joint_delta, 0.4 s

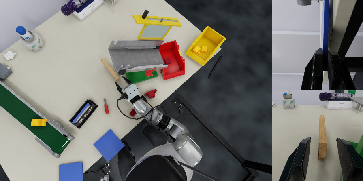R joints -14 -17 15 -13 21 15 -23, 377 -123 85, 100 3 -2, 3 -100 0, 37. L joints 43 10 10 -6 70 -5 43, 121 278 10, 93 36 -3, -3 0 -100, 6. Camera 136 -33 823, 21 -16 -96, -60 -80 0

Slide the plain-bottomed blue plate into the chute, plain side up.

R500500500500500500500501 L586516522445482455605494
